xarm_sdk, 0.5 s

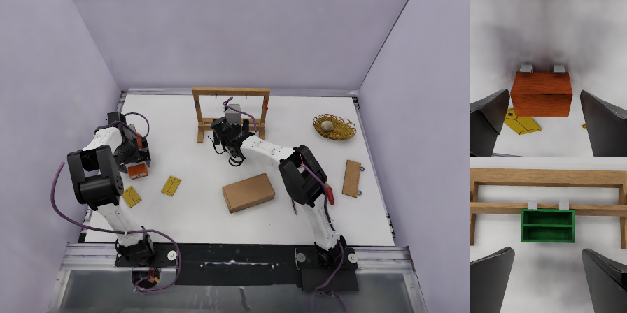R 461 26 83, 82 -1 -58, 0 -100 1, 78. L 334 401 38, 17 5 -98, 30 -95 0, 86. Camera -149 10 974, 50 0 -87, 1 -100 1
right.set_servo_cartesian([461.0, 26.1, 82.7, 179.0, -54.7, 0.7])
right.set_gripper_position(732)
left.set_servo_cartesian([334.5, 401.3, 37.9, -179.9, -10.2, 17.7])
left.set_gripper_position(807)

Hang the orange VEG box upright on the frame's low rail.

right.set_servo_cartesian([446.4, 25.9, 109.7, 180.2, -56.0, -1.5])
right.set_gripper_position(740)
left.set_servo_cartesian([331.5, 403.0, 34.7, -179.8, -9.7, 17.6])
left.set_gripper_position(818)
